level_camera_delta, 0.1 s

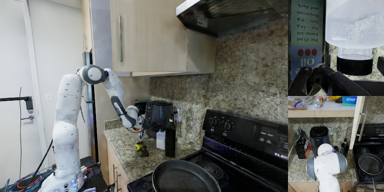R 148 383 899, 96 26 -5, 5 0 100, 80. Camera 539, 0 13 99, 100 1 0

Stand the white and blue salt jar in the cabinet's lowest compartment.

R500500500500500500496
